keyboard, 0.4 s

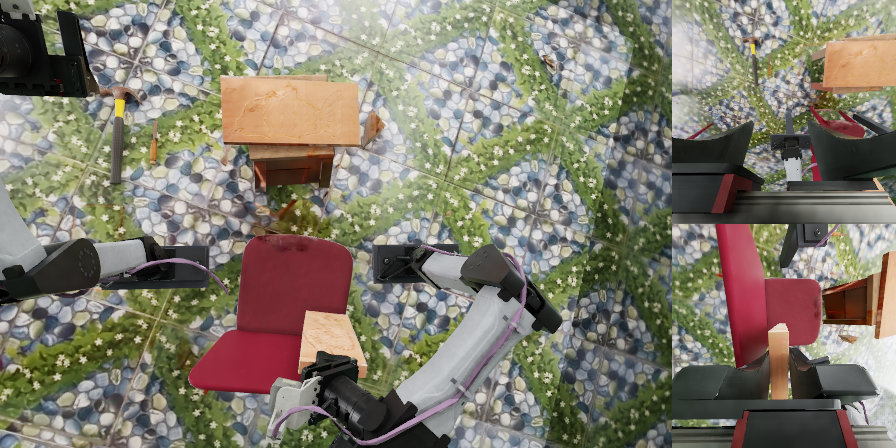R 63 654 -183, -55 80 24, 12 -20 97, 24. L -334 541 262, -1 88 47, 100 1 2, 87. Camera 865, 14 98 11, 99 -14 0

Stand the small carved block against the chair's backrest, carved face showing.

R> a4 f16 s9 i1 e1 x24
